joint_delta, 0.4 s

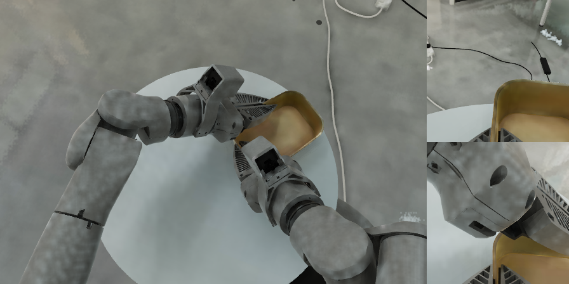R joints -60 -5 -47 -104 49 -68 -45, 562 140 47, 65 30 -70, 53 -84 14, 3. L joints 49 36 35 -69 -26 27 -52, 655 83 45, 36 -74 -57, -83 -53 15, 3. Camera 328 185 705, 35 2 -94, 2 -100 -1

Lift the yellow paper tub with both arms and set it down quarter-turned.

R497500492509493513502532 L495490507530506476491532
